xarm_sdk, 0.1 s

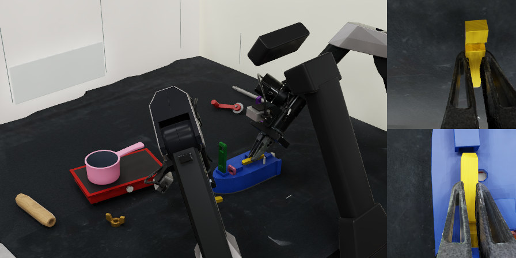R 309 -80 71, 12 69 -71, 99 -16 1, 11. L 291 102 42, -13 -22 -97, 86 -51 0, 11. Camera -491 881 843, 64 -60 -49, -68 -73 0
right.set_servo_cartesian([309.3, -80.2, 71.0, 179.3, -44.7, 81.1])
right.set_gripper_position(101)
left.set_servo_cartesian([290.7, 101.5, 41.6, -179.9, 14.6, 59.1])
left.set_gripper_position(103)

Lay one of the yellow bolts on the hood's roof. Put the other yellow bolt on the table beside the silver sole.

right.set_servo_cartesian([309.0, -80.6, 70.7, 179.2, -45.0, 81.2])
right.set_gripper_position(0)
left.set_servo_cartesian([290.1, 98.3, 29.5, -180.2, 14.7, 59.2])
left.set_gripper_position(0)
